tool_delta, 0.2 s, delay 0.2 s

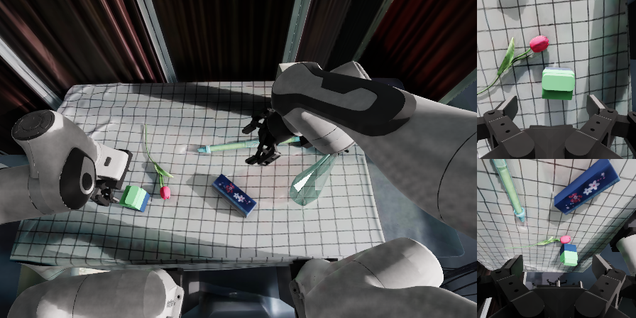R 16 628 319, -66 75 -7, 8 -1 -100, 85. L -343 695 235, 2 100 1, -16 2 -99, 85. Camera 868, -1 91 41, 100 1 0

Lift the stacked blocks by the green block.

R490490529500489499500 L492508529498499506500
